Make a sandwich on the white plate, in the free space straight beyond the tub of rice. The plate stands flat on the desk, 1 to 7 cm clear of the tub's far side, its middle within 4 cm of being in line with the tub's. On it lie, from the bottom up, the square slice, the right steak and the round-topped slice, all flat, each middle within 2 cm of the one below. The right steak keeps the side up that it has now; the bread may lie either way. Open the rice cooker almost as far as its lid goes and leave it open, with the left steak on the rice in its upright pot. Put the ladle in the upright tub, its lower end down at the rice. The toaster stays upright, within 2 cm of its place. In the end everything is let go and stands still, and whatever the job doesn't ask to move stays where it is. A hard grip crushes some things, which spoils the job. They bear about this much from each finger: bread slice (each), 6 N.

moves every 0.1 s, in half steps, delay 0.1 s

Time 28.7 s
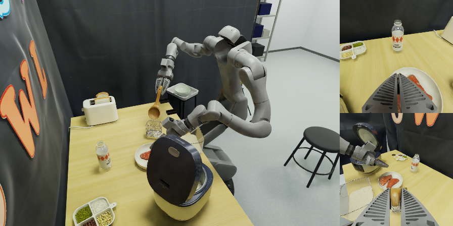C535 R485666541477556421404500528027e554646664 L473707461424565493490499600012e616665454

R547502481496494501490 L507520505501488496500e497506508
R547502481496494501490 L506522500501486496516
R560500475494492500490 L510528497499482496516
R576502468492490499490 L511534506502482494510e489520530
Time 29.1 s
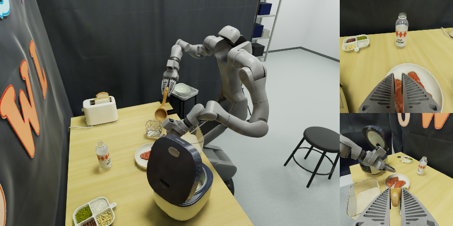C535 R497666536481553417403500523027e561648664 L475713462428567485478499598027e614669459

R551504478496494499490 L509524503502488494500e493506506
R552502479496494499490e533490508 L506522500501486496516
R561500473494492500490e543486509 L507526498499482496516
R572502471493490502490 L511532504502480494509
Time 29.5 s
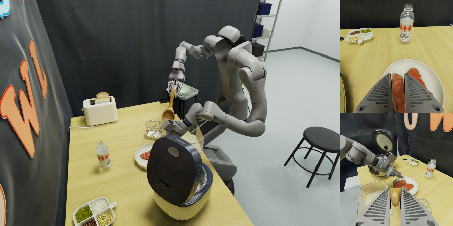C535 R506665532484550415402501519027e568648664 L477717463432570479470499595042e613672463

R551504482496494499490 L508520503501486496500
R554506481496492499490 L508524503501486496516
R563510474494490500490 L510532502500482494516
R570510472492490499490e548468513 L513534505501480492510
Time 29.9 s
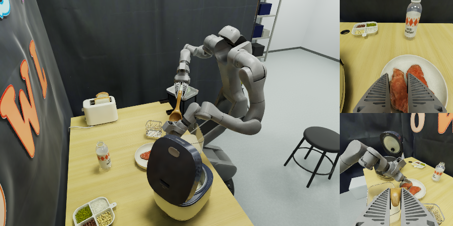C535 R517667527488547412401500514027e576645665 L479723464437573473460500592056e610675471

R559528479492490499490e549456518 L506518502501488496500e489518553
R554550486494488500490 L500504500e496512539
R537568497494490498490 L502502505
R522574504496492499490
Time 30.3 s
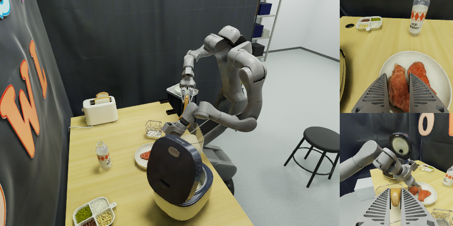C535 R526674524494541409400500507027e584640667 L480725465439574470456500590058e609678478

R511560506498494499490 L501500496
R506558507497492501490 L502502494e499504521
R504564506496492501490 Le499506525
R500560506496494501490 L500502506
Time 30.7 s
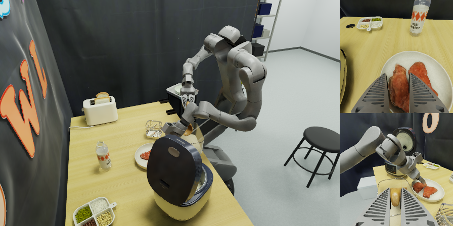C535 R528688525498539408400501503027e585639667 L480725464439574470456500590058e609678480

R496550505
R497542503499496504490
R499534502
R499528502
